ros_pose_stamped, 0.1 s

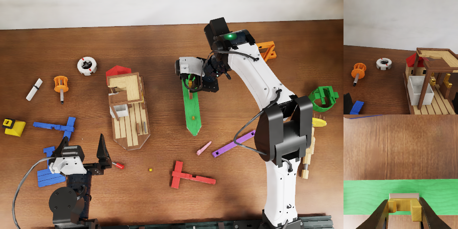R 430 -54 122, -4 44 -90, 100 3 -3, 27. L 246 251 196, 100 0 -8, 1 -100 9, 95. Camera 19 32 914, 37 -2 -93, -4 -100 0
right_pose: {position: {x: 0.4298, y: -0.0537, z: 0.1220}, orientation: {x: -0.681, y: -0.697, z: -0.145, w: 0.171}}
right_gripper: {position: 0.0265}
left_pose: {position: {x: 0.2459, y: 0.2505, z: 0.1964}, orientation: {x: 0.734, y: 0.033, z: 0.678, w: 0.030}}
left_gripper: {position: 0.0954}

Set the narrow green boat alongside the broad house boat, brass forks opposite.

right_pose: {position: {x: 0.4325, y: -0.0374, z: 0.1308}, orientation: {x: -0.647, y: -0.718, z: -0.172, w: 0.190}}
right_gripper: {position: 0.0000}
left_pose: {position: {x: 0.2459, y: 0.2505, z: 0.1966}, orientation: {x: 0.734, y: 0.033, z: 0.678, w: 0.030}}
